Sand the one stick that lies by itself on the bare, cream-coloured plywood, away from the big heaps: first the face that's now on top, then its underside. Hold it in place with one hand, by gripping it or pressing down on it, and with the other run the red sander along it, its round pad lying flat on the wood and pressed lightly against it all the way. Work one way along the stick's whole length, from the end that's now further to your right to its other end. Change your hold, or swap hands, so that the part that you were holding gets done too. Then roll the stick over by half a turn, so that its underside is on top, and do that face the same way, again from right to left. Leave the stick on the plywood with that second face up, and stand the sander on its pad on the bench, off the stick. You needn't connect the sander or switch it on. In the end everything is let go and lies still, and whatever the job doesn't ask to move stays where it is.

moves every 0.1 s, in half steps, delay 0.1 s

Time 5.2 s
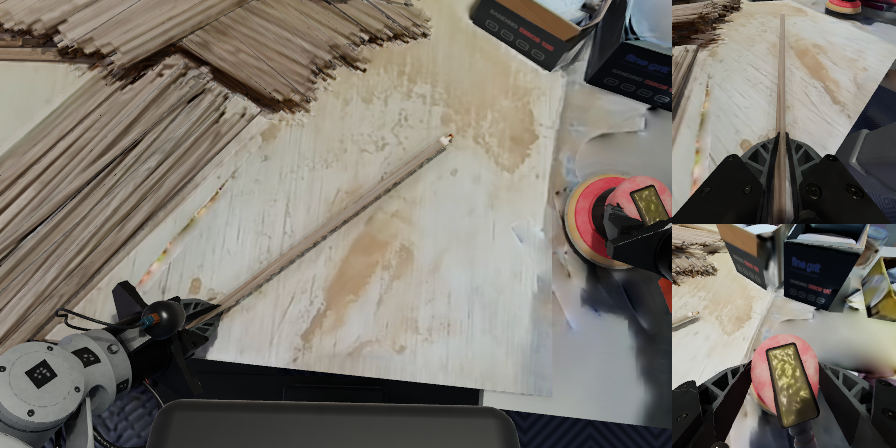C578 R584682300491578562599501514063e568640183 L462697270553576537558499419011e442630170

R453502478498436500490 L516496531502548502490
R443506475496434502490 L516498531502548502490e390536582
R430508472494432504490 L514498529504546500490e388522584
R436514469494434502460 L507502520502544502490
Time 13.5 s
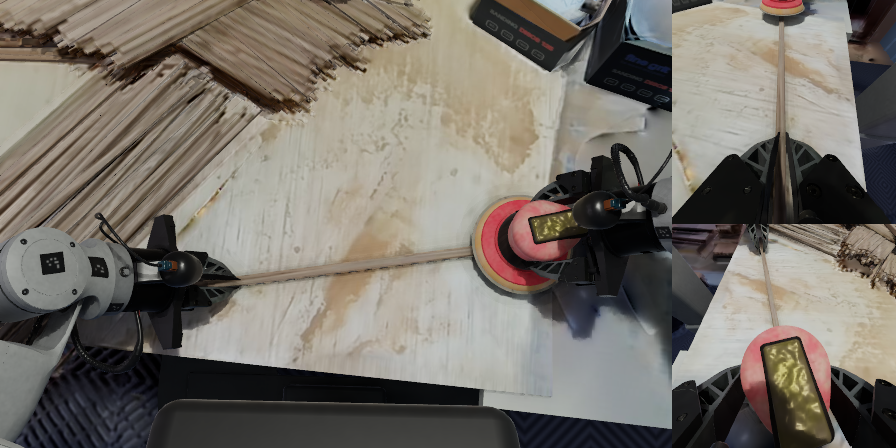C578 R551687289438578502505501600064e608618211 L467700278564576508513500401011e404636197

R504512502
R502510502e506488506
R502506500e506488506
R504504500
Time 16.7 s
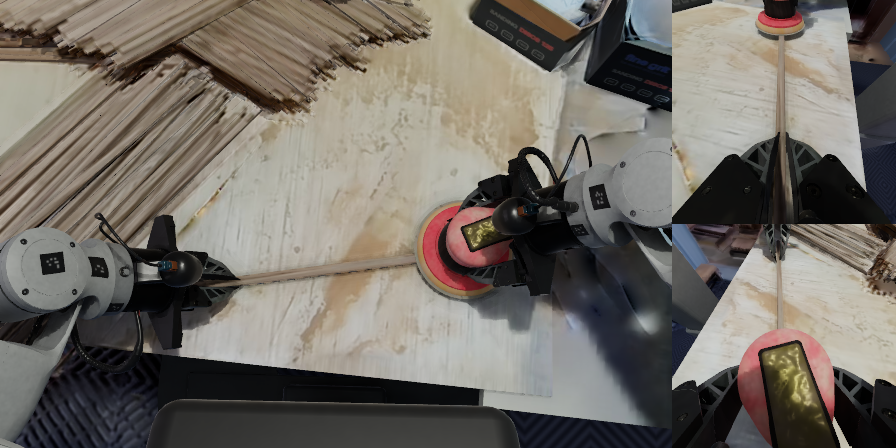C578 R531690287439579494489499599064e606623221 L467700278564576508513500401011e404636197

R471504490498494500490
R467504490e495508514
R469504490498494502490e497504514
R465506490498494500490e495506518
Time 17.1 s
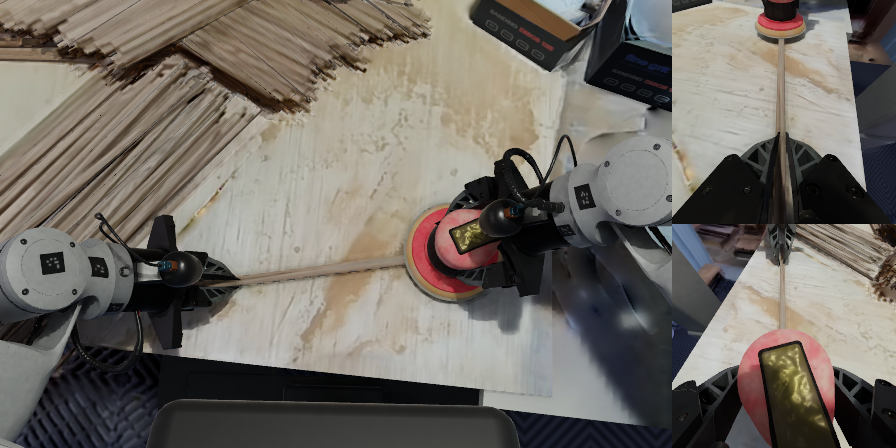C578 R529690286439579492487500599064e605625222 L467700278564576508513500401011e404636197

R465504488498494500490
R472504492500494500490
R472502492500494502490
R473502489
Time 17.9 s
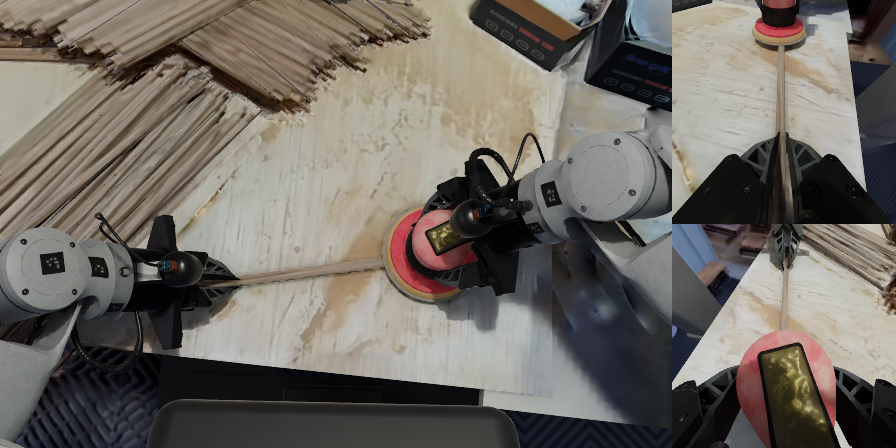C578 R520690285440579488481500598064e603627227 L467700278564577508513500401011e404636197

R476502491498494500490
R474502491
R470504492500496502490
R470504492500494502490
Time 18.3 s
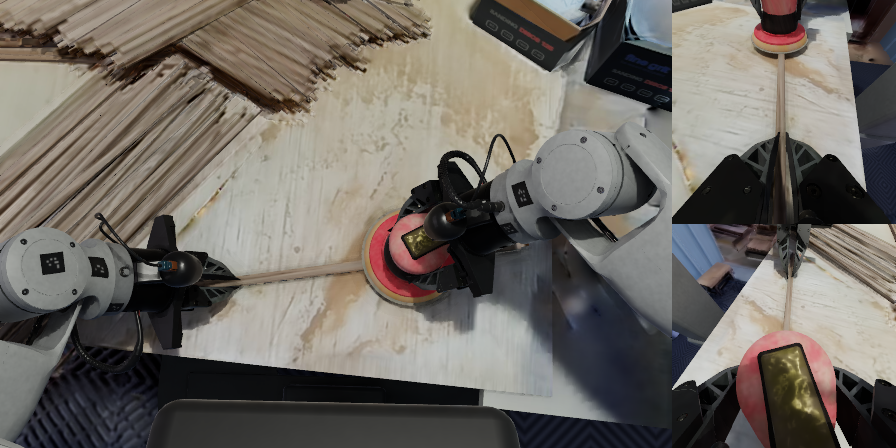C578 R515690284440579486477500597064e601630230 L467700278564577508513500401011e404636197

R465504490498494500490e491508521
R465504490498494500490e491506523
R472504492
R469506490500494500490e489510519
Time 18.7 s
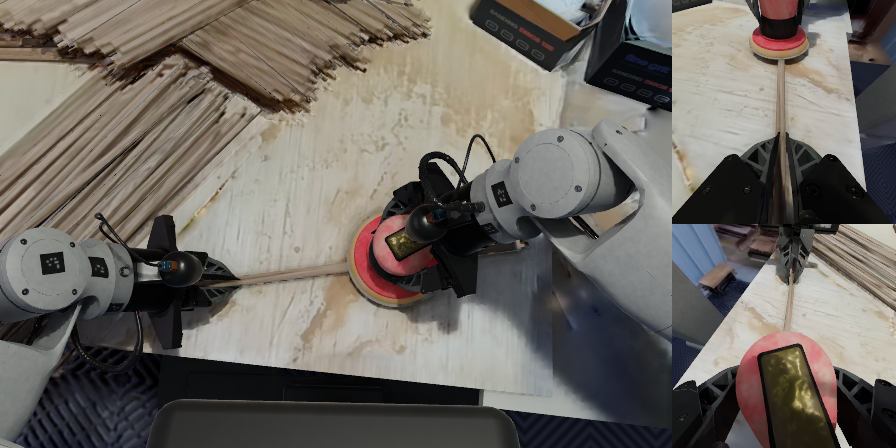C578 R510690284441579484475500597064e599631233 L467700278564577508513500401011e404636197

R465504490498492502490
R479504491498494500490
R478502493
R482486493
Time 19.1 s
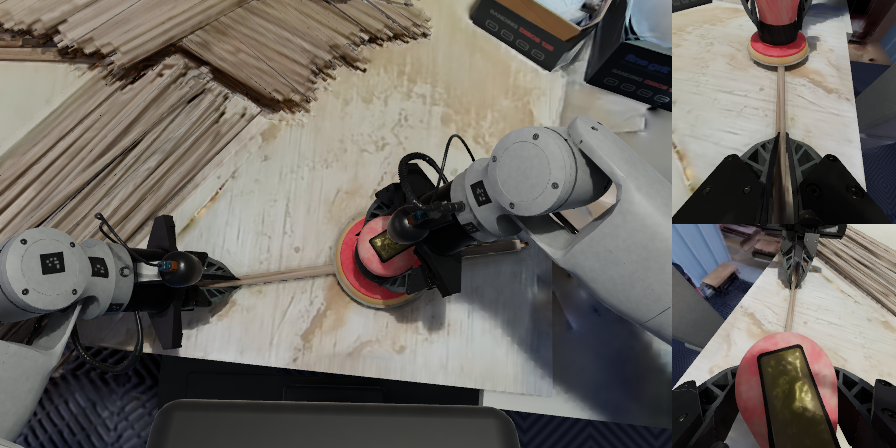C578 R506690283441579482471500596064e598632236 L467700278564577508513500401011e404636197

R488470493
R492474496e509488514
R492486502e507488512
R492498500
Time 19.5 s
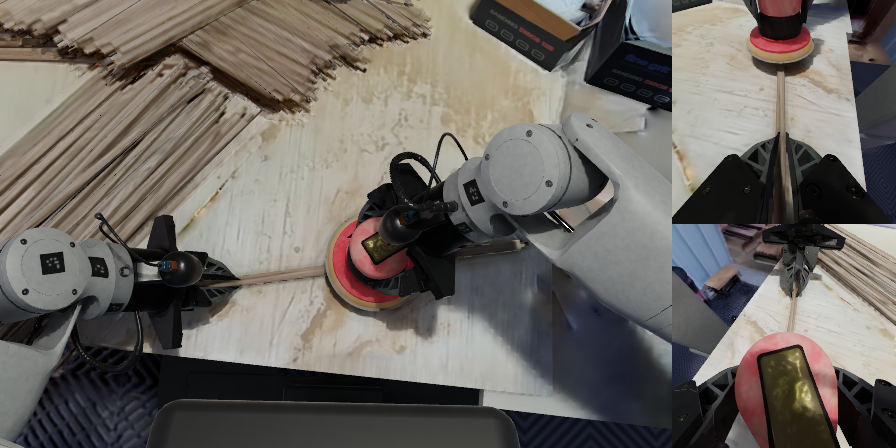C578 R504687282441579481471501596064e598632237 L467700278564576508513500401011e404636197

R488498497
R500500500
R500500500500500500490
hold
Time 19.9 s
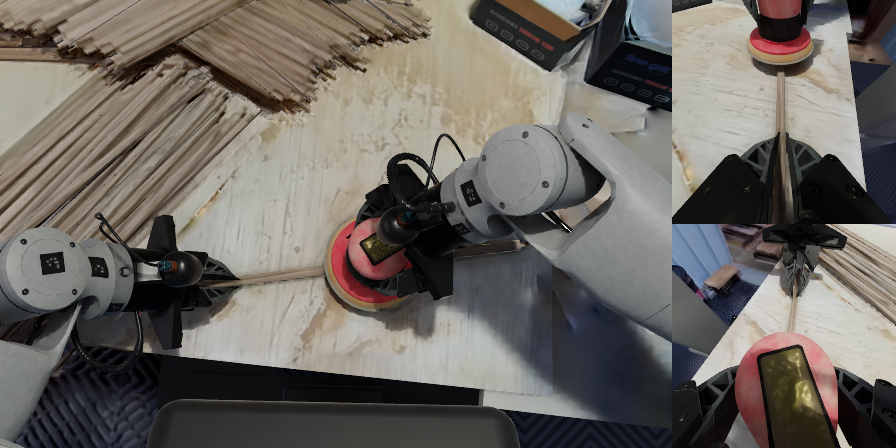C578 R504688282441579481471501596064e598631238 L467700278564576508513500401011e404636197

R496498500
R496496500
R496496500
R496498498
R496498498
hold
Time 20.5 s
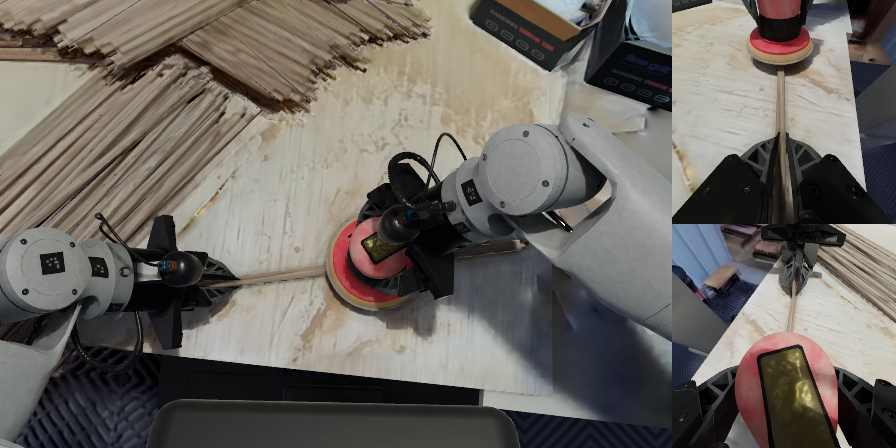C578 R504688282442579482472501596064e598631238 L467700278564576508513500401011e404636197

hold
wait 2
R497500512500496500490
R491498524500492500490
R483496559502486500490
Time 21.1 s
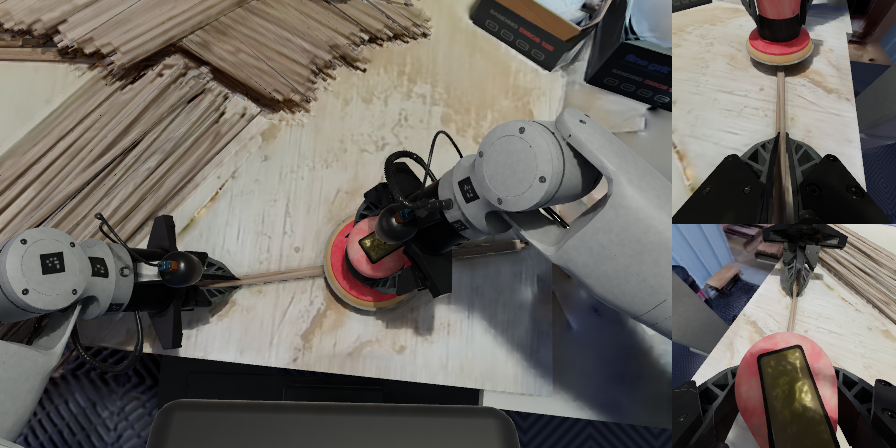C578 R503687284442579479468501595064e595632242 L467700278564576508513500401011e404636197

R476496581502480502490
R473502594502478502490e445494601
R477512589502480500490e445482599
R491524555502490498490
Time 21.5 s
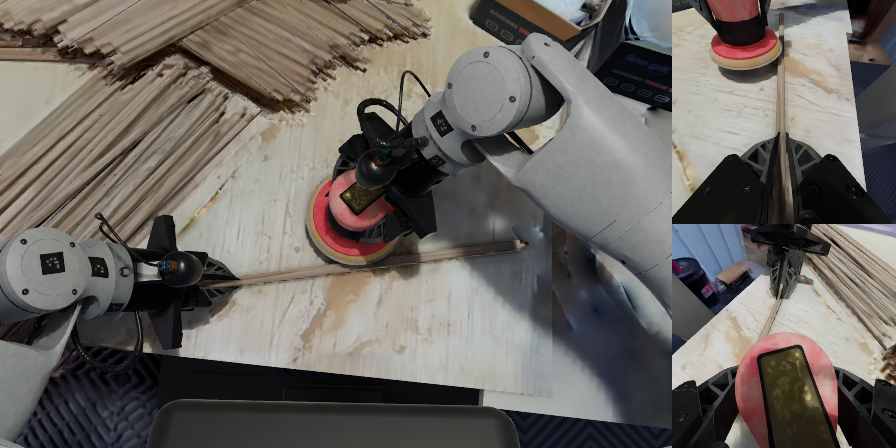C578 R498688297444578472455500589064e587634254 L467700278564576508513500401011e404636197

R499530522
R504528500
R500516500e509482514
R500506502e509480514
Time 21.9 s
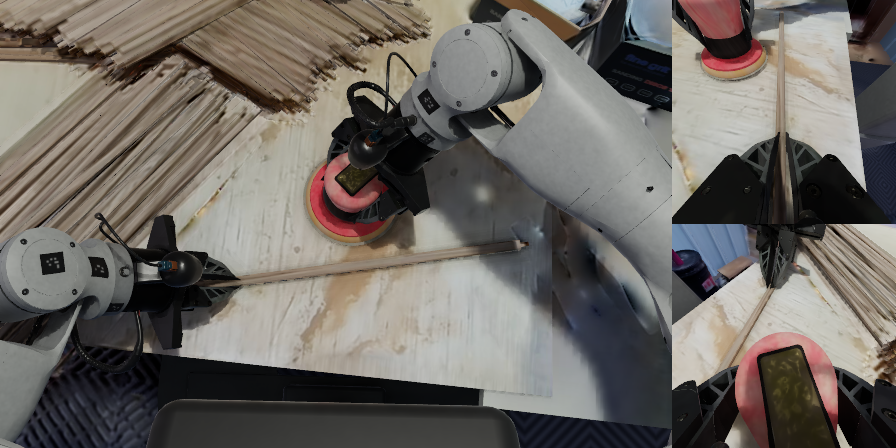C578 R496692301445578471453500588063e583632260 L467700278564576508513500401011e404636197

R508504506
R506504504
R504502504
R504502504
R504502504
R504502502
R504502502
R504502502
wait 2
R502500502500500500519 L500498500500502500540
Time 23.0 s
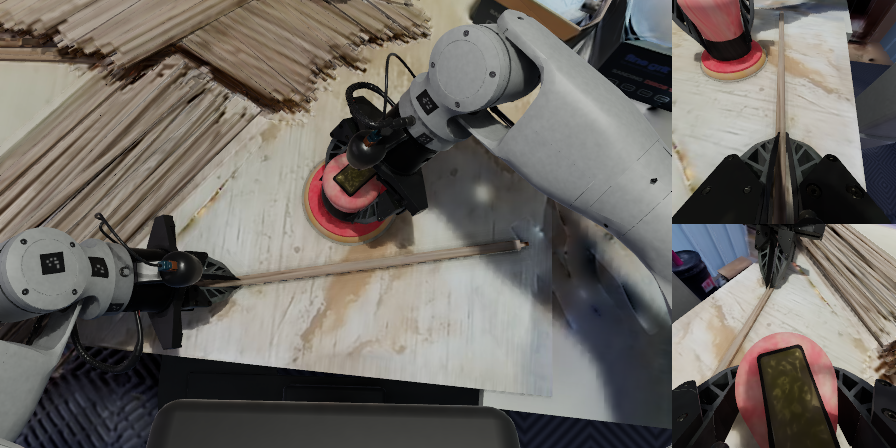C578 R496693302445579471453500588064e584631262 L467700278564576508513500401011e404636197

R502500502500500500519 L500498500500502500540
R508488504500500500516 L500490500502500500540
R510476503e517474511 L500480498500500500540
R525444513e527458517 L502456500500500500531
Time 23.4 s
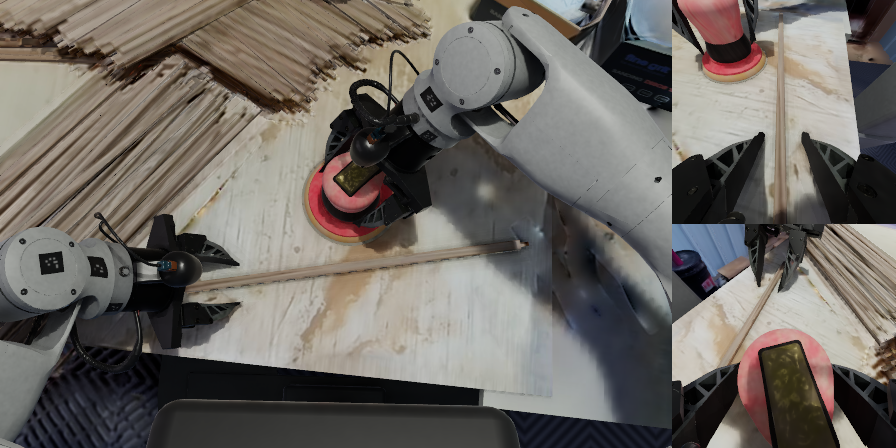C578 R498690303445578471453500588080e587628262 L468698278564576508513500401065e403635198

R539422520 L502438504500500500517
R558420507500506500500 L519438521502504498505e472492534
R574430494500512504500 L534446536502508496500e471504560
R592462467498520506500 L545458550504510494500
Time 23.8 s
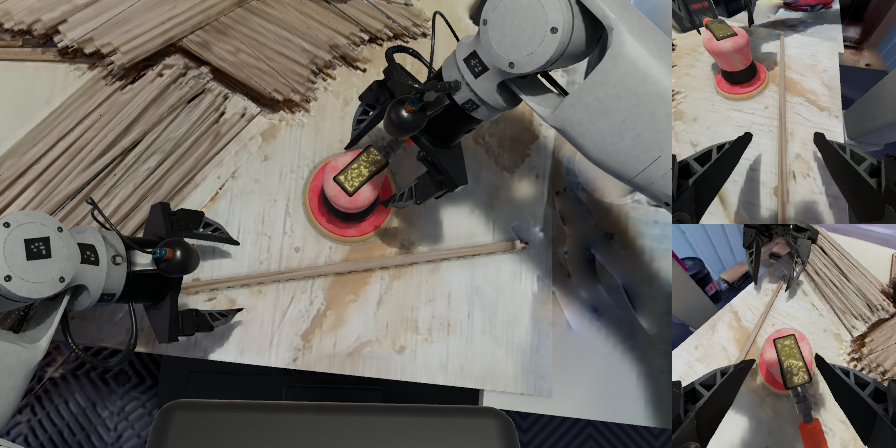C578 R507677305444578473456500590080e594621260 L470688280565575507512499401082e401635201

R595486449496524508500e589440399 L551466557504510492500
R601498437494526508500e582428389 L553474561502510492500
R601500439496526508500 L555470563504510492500e503520594
R593520441496526508500 L557470563504508492500e503512594
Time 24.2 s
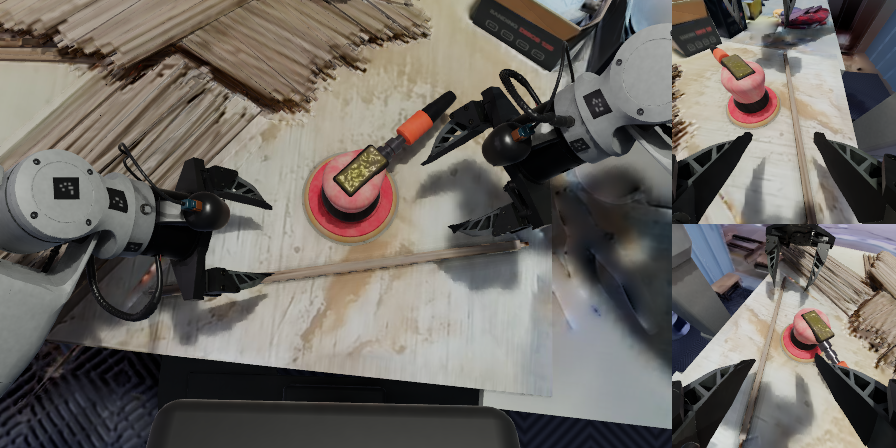C578 R527672296435574483473498596080e610609242 L481682289570572503505499400082e401640216

R585538445494524506500 L551472561502510494500
R550572461494514502500 L551472559502510494500
R519598481496504500500 L553472557504508492500
R495580488 L538478542504506494500e509496560
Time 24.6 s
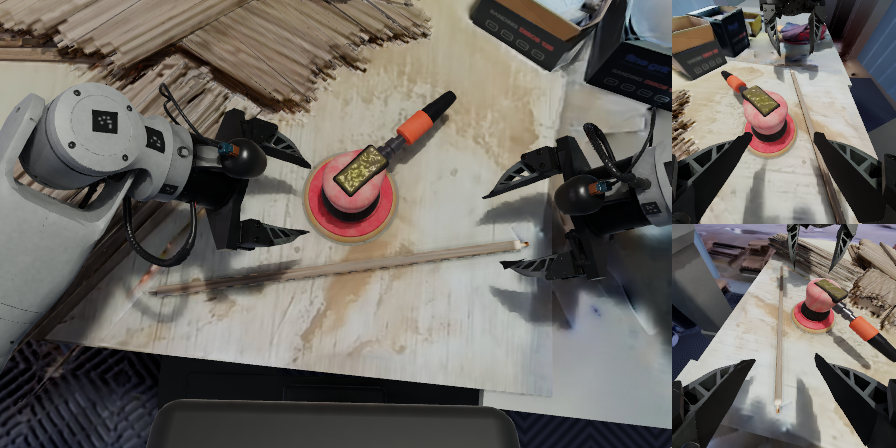C578 R541682289430571491486498599080e615599229 L491677300573568499499499400082e404642232

R496552492 L525486527e496488544
R496524496 L505496514
R496510496 L500498506
R496502496
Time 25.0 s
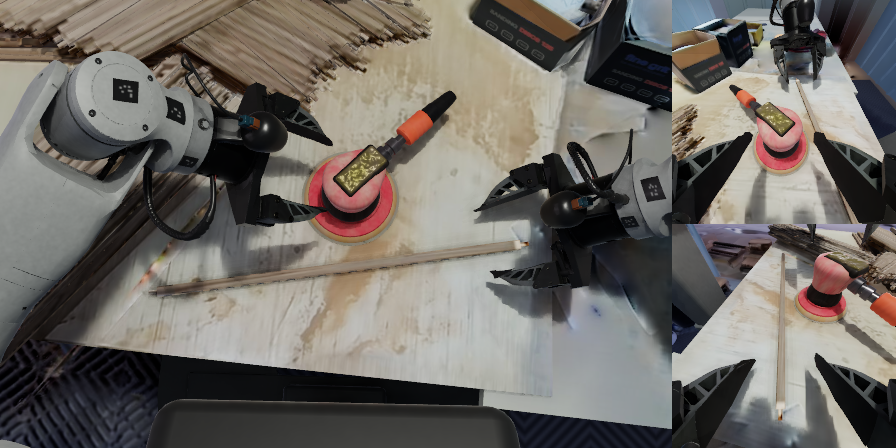C578 R541691288430571490486499599080e614604231 L496675305574567498497501400082e405642239

R496502496
R496502496
R496502496
R496502496
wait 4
R494508498500500500460 L504510500
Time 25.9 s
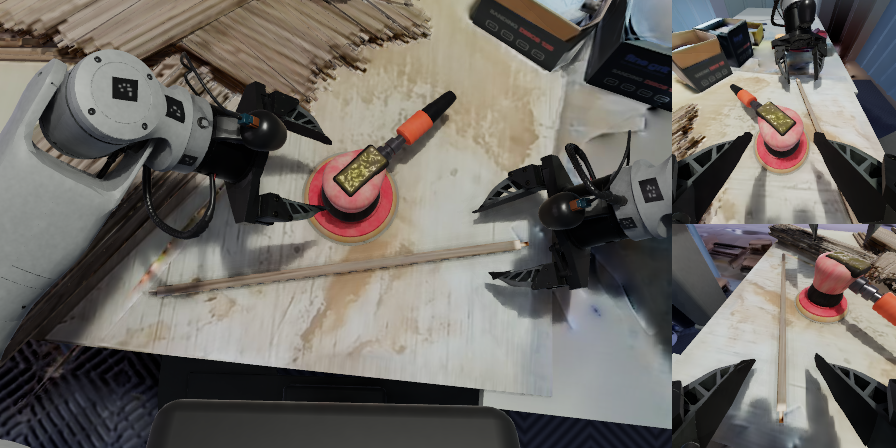C578 R541691288430571490486500599080e613605231 L495675305574567498497501400082e405642240

R490514499500500500460 L508520500
R478528495498502500464 L518542501
R472540495498504500483 L526560499
R474536491498502500493 L538564496e524516501
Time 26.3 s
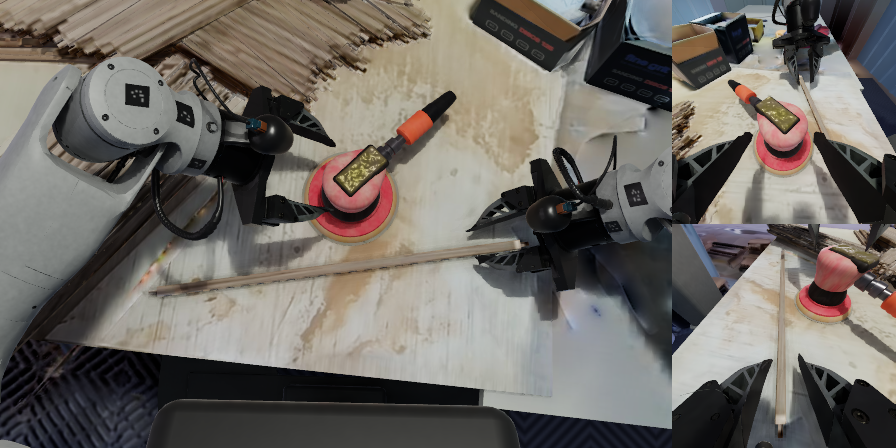C578 R537695288430571491486499599036e613607232 L497681306574567499497501400082e407643240

R484524495 L548558495e528516505
R494514498 L540538496
R500508500 L530522498
R502504500 L516508501
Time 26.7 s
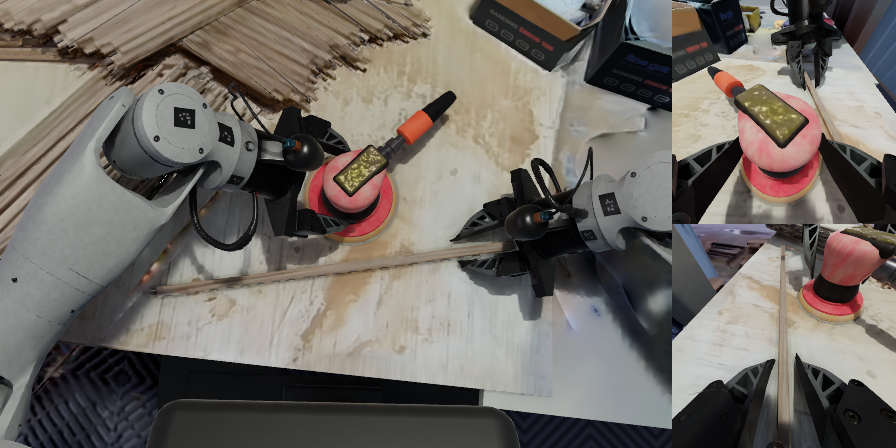C578 R534699287430570490487500599032e611611233 L505691305574567498497500400082e411646240

L508502502
hold
hold
hold
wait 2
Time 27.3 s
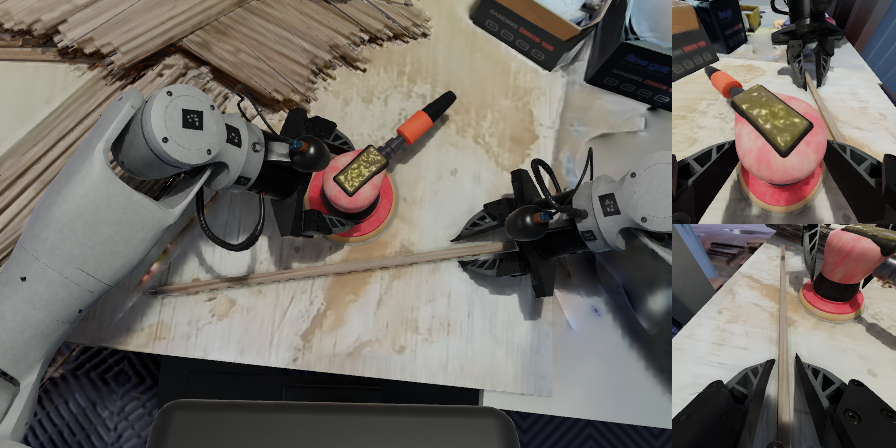C578 R534700287430571491487500599032e611611233 L505692305574567498497500400082e412646240

hold
hold
R502500500500500500468 L500500500500498500460
R502500500500500500468 L500500500500498500460
R500500500500500500481 L500498498498500500460
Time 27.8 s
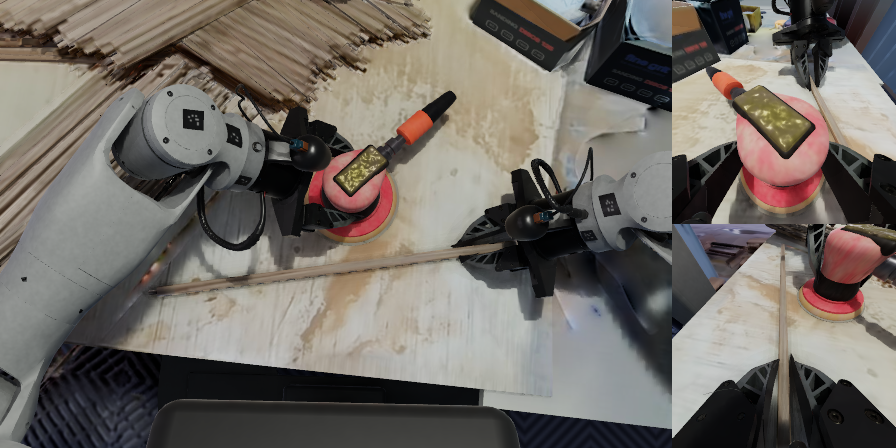C578 R534700287430571491487500599015e611611233 L506692305574567498497501400067e413646240

R500500500500500500490 L500498500500500500460
R500500500500500500490 L500498500500500500460
R500500500500500500490 L500500500500500500460
L500482500
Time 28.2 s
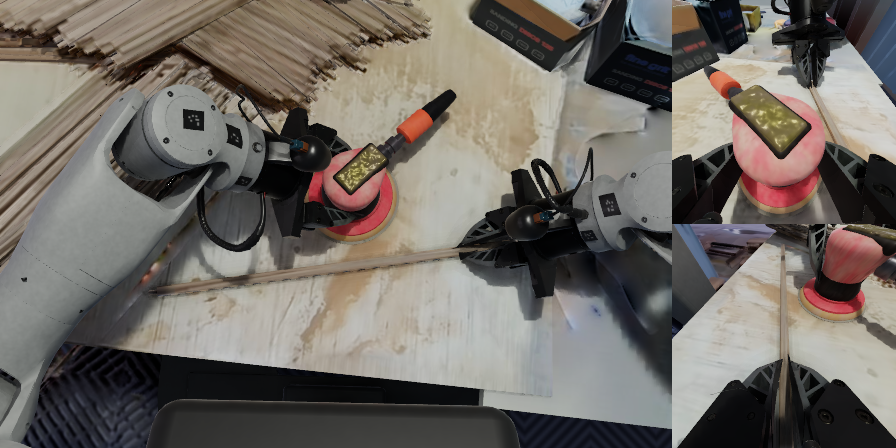C578 R534700287430571491487500599011e611611233 L506692305574567498497500400064e412646240

L500466500
L522458465502494498490
L543456434504486496490
L557474397500484496490
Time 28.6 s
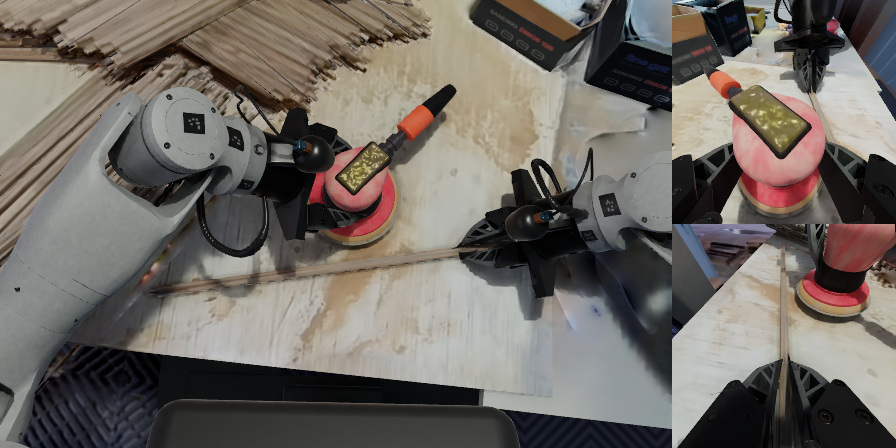C578 R534700287430571491487500599011e611611233 L507687302573568502502500400064e412646237

L556490391498482498490
L544506420498490496490
L528514452e518508453
L509516489e513506477
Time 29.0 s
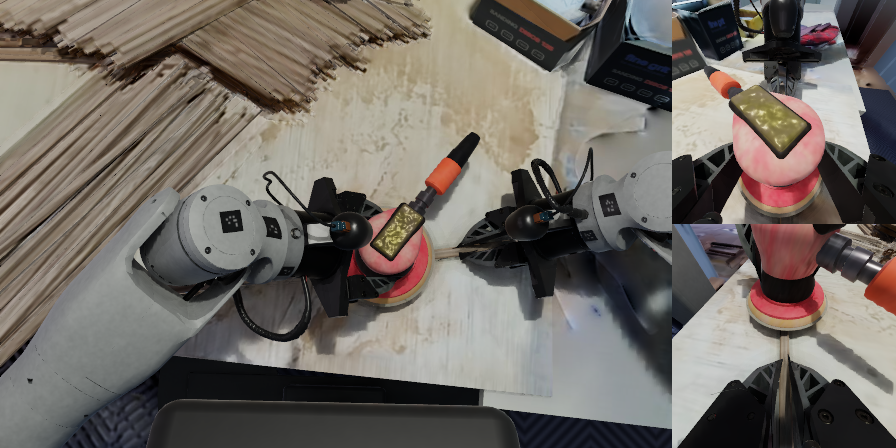C578 R534700287430571491487500599011e611611233 L516687285573568509512500401064e413648222

L508508496
L506502500
L504500500
hold
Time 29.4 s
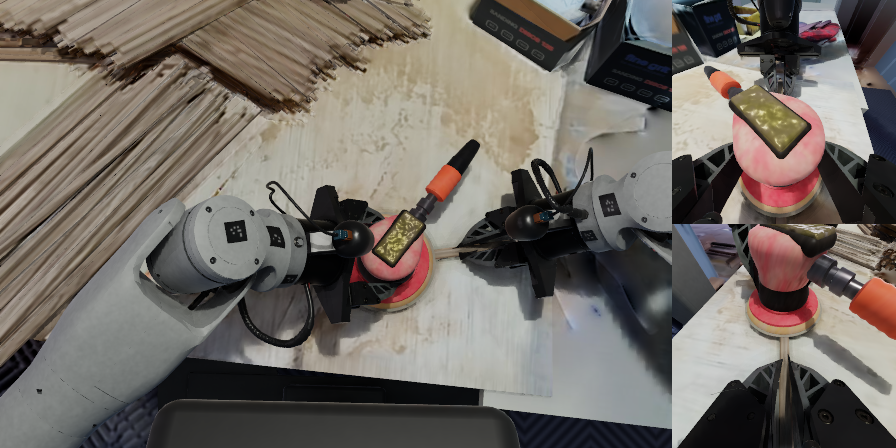C578 R534700287430571491487500599011e611611233 L516690284573567509512500401064e414649220

hold
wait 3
L494500498
L482502497
L470504496
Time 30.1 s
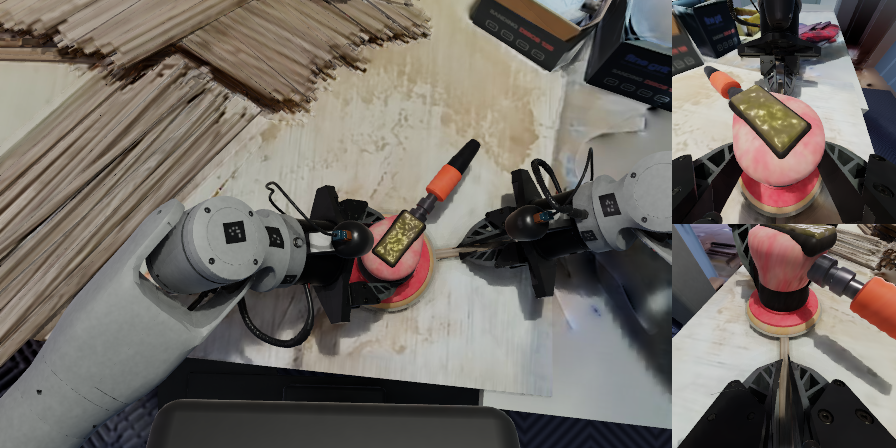C578 R534700287430571491487500599011e611611233 L516690284574567509512500401064e414649219

L464504496
L464504496
L462504496
L462504496
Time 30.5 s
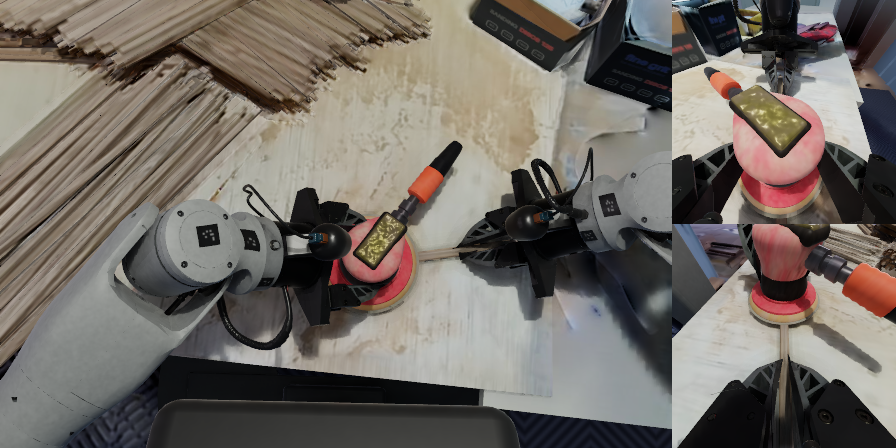C578 R534700287430571491487500599011e611611233 L510690284575566509512500401064e410646217

L464504496
L464504494
L464504494
L464506494
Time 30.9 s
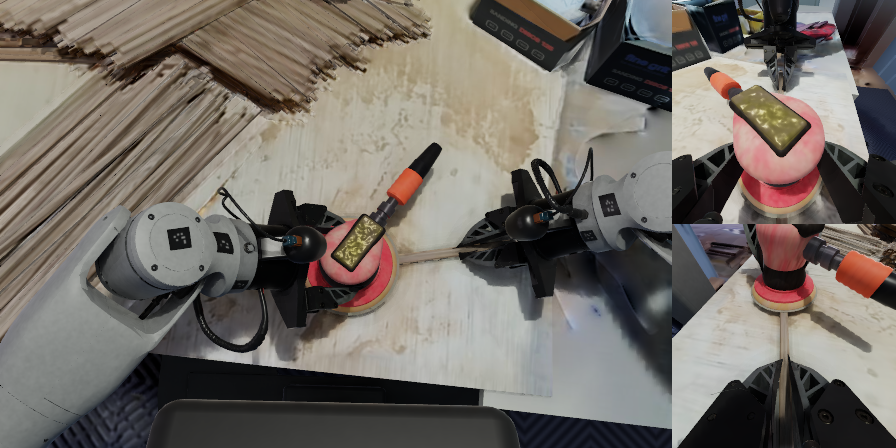C578 R534700287430571491487500599011e611611233 L504689283575566509512500401064e406643214

L466506496
L464506496
L464506496
L464506494
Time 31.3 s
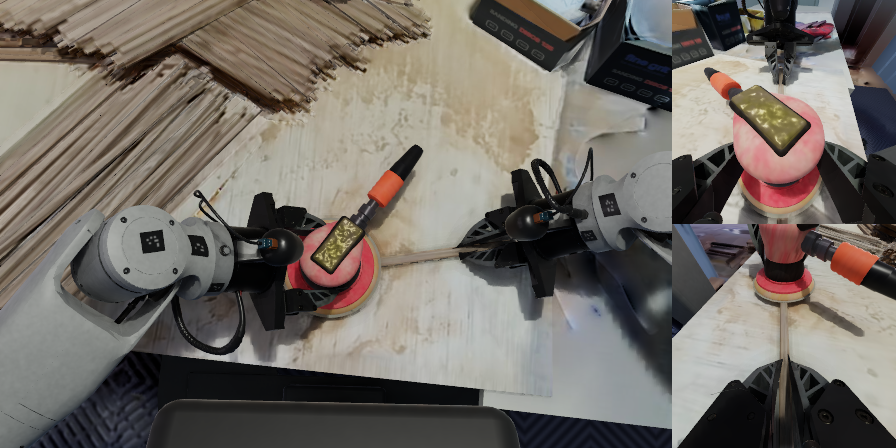C578 R534700287430571491487500599011e611611233 L499689282575566509512500401064e403640212

L464506494
L464506494
L464506494e489486481
L464506494e491486480
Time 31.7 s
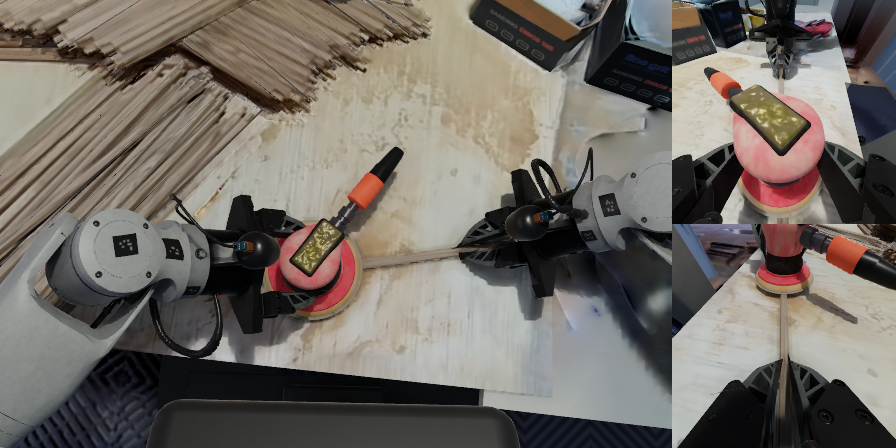C578 R534700287430571491487500599011e611611233 L492689282575566509512500401064e400637209

L464506496
L464506496
L464506496
L464506494
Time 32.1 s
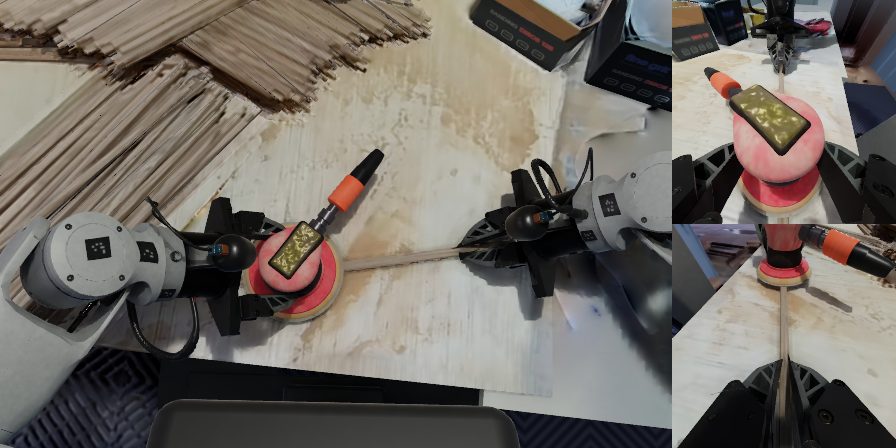C578 R534700287430571491487500599011e611611233 L487689281575566509512500401064e398635207

L464506494
L464506494
L464506496
L464506496
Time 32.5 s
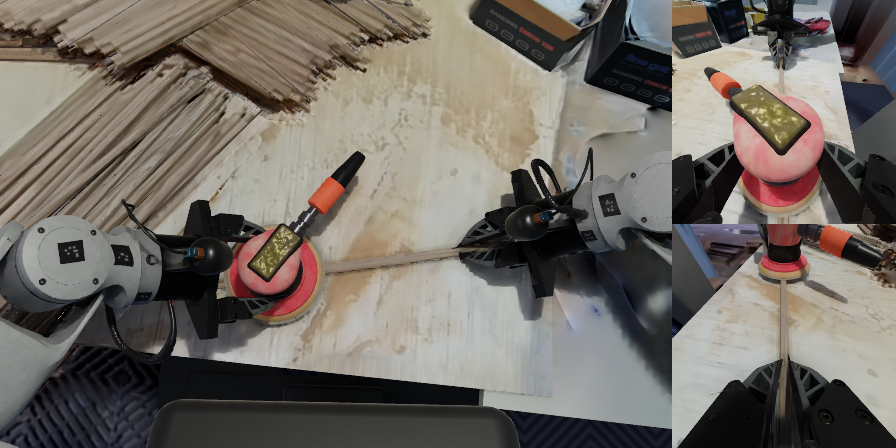C578 R534700287430571491487500599011e611611233 L481689280575566509512500401064e396632205

L460506494
L460506494
L464506494
L466506494
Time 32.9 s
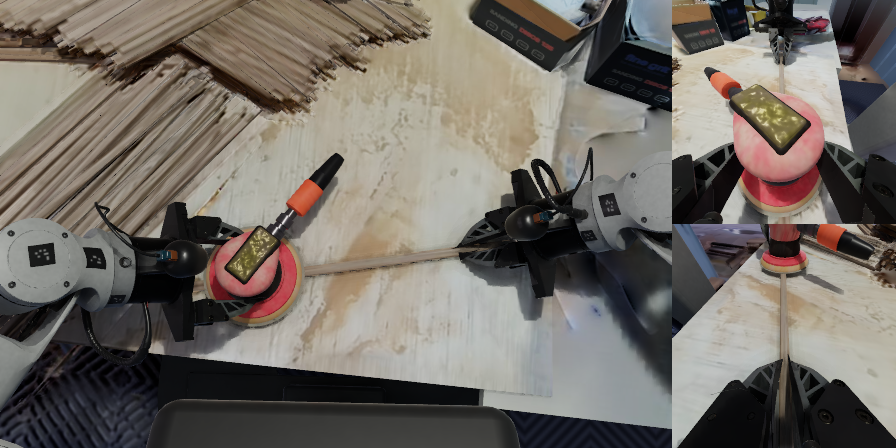C578 R534700287430571491487500599011e611611233 L475689280575566509512500401064e394628203

L464506494
L462508494
L464506496
L464506496
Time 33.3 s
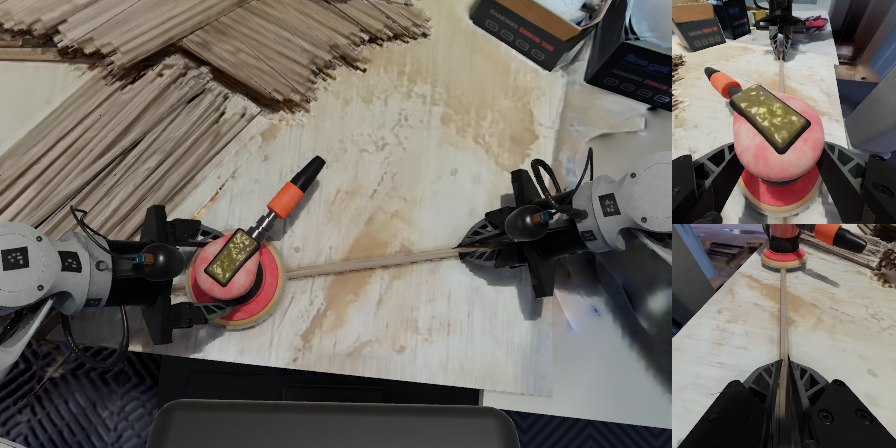C578 R534700287430571491487500599011e611611233 L469690279575566509512500401064e392625201

L464506496
L464506494
L462506494e499490486
L464506494e501492488
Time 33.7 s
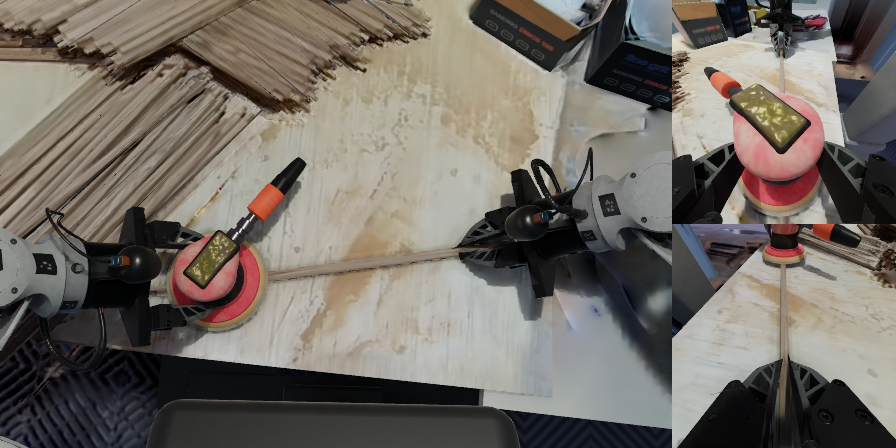C578 R534700287430571491487500599011e611611233 L463690278575566509512500401064e391623200

L462508496
L474508497
L474508497
L472508495
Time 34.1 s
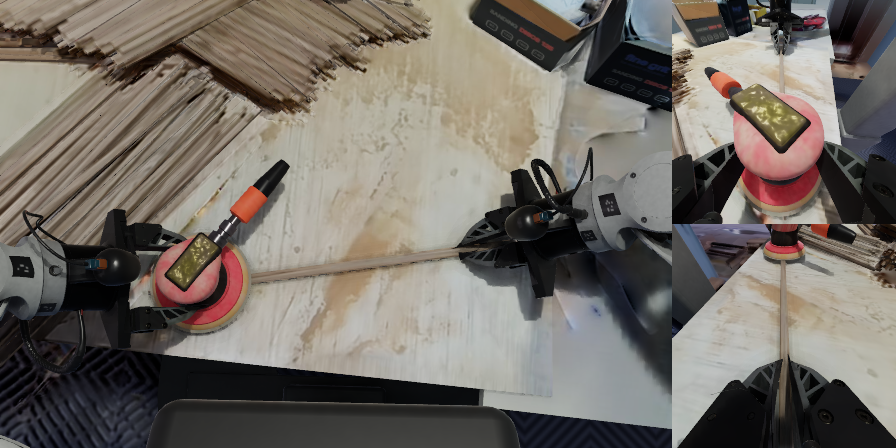C578 R534700287430571491487500599011e611611233 L459690278575565509512501401064e391622198

L472508495
L474508495
L474508495
L474508497
